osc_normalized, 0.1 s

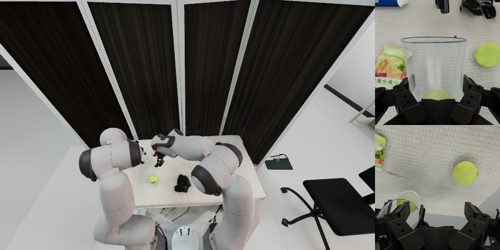R 439 206 161, -13 56 -82, -97 -24 -1, 85. L 497 310 109, -3 -61 -80, -100 5 0, 71. Camera -122 -7 1097, 71 -3 -71, -3 -100 1

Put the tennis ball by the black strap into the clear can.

[-0.055, -0.018, -0.049, -0.018, -0.005, 0.075, -1.00, 0.000, 0.000, 0.000, 0.000, 0.000, 0.000, 0.27]
